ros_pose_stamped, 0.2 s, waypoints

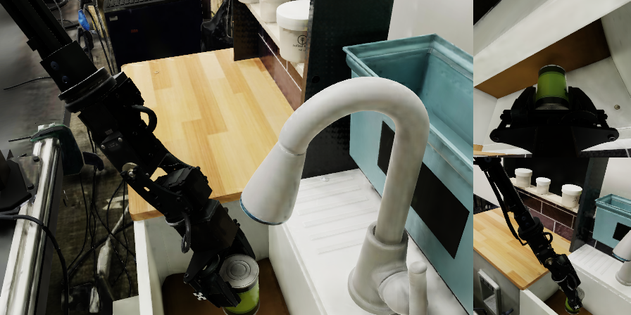R 288 -190 106, 42 -27 -87, 53 84 0, 41. Camera 247 -466 484, 15 77 -62, 97 -23 -5
pose: {position: {x: 0.2882, y: -0.1901, z: 0.1058}, orientation: {x: 0.269, y: 0.928, z: -0.071, w: 0.248}}
gripper: {position: 0.0407}

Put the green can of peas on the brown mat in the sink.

pose: {position: {x: 0.2913, y: -0.1937, z: 0.0772}, orientation: {x: 0.267, y: 0.929, z: -0.073, w: 0.245}}
gripper: {position: 0.0335}
